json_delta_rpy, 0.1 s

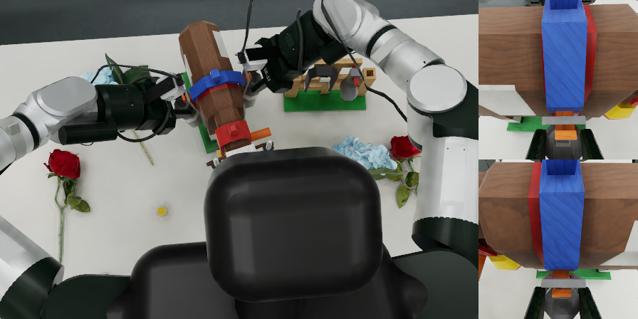R 445 -41 233, -16 66 -73, 97 24 1, 31. L 402 122 226, 20 -75 -63, -97 -25 0, 31. Camera 60 26 1192, 22 -2 -98, -8 -100 0

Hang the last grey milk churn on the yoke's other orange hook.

{"right": {"position": {"x": 0.0, "y": 0.3, "z": -1.1}, "grip": 0.00}, "left": {"grip": 0.00}}
